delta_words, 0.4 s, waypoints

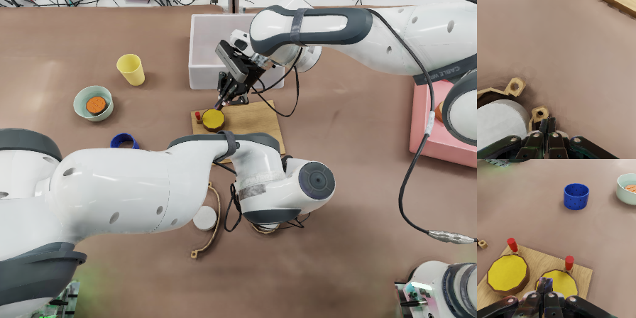R -60 763 477, -59 71 -37, -53 -1 84, 0. L 123 853 194, -6 99 9, 81 -1 59, 0. Camera 867, 0 93 37, 100 0 0

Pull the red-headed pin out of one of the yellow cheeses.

R left 11 down 6 away 14 tipnear 1 cw 2 open 1 L right 10 up 5 near 3 tipnear 2 ccw 1 tipright 1
